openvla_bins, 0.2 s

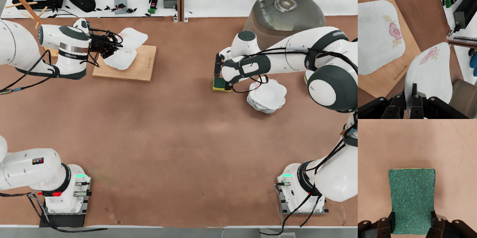R 261 -187 1151, -2 40 92, 16 -91 39, 54. L -289 -352 1035, 58 -16 80, 43 -77 -47, 10. Camera 1032, -1 -36 -93

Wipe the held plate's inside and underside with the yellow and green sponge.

128 128 128 128 127 128 39 108 128 149 136 115 117 1
